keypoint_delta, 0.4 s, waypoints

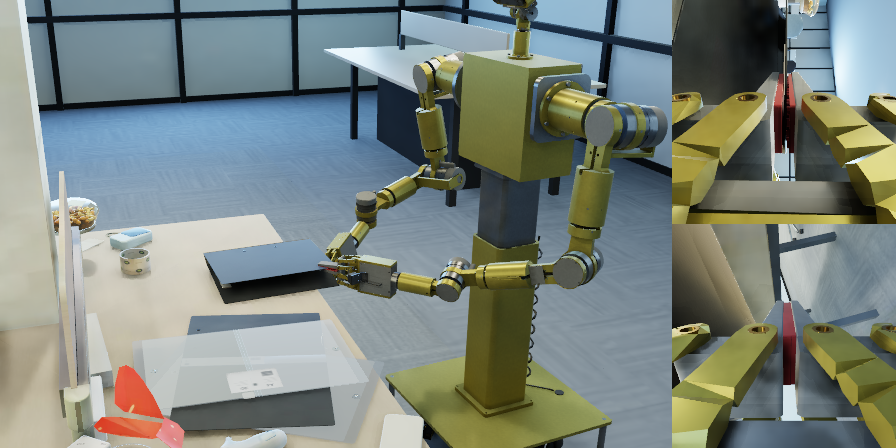R -40 896 1984, -39 18 -90, 26 96 8, 0. L -30 825 1929, -88 1 47, -1 -100 1, 2. Base. Camera 872, 0 34 94, 100 0 0

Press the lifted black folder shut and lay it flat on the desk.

R500514500500499500500499500 L502516497501502502500493502 B500500500
